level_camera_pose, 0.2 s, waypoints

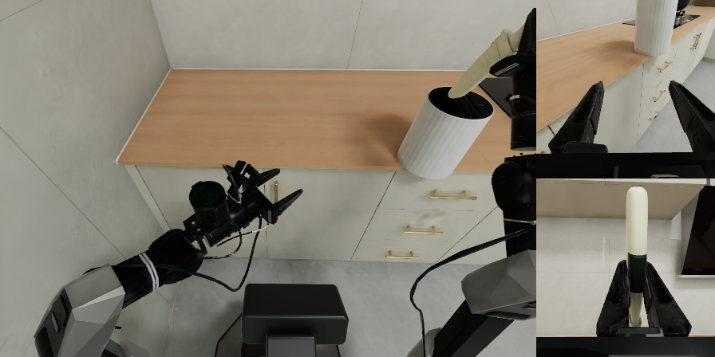R 406 138 441, 5 -66 75, 100 0 -6, 16. L 32 421 363, 79 0 61, 61 0 -79, 69. Camera 753, -1 75 66, 100 1 0
R602534360505434575600500494016 L508605341579500561561500421069

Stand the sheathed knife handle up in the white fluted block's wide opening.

R604534361506434575600500492000 L508605341579500561561500421070
